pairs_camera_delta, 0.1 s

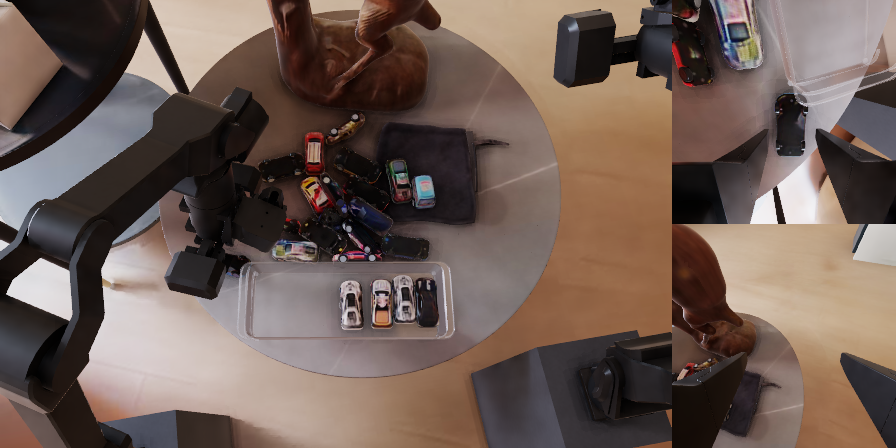R 284 -205 570, -15 -49 86, 98 -17 7, 86. L -152 41 743, -6 56 83, -22 80 -56, 43. Camera 748, 0 -35 -94

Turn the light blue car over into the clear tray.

R: position x=+0 y=+0 z=+0 rotation rx=+0.0 ry=+0.0 rz=+0.0 grip=+1 | L: position x=+0 y=+7 z=+11 rotation rx=+0.3 ry=+0.2 rz=+0.1 grip=-3
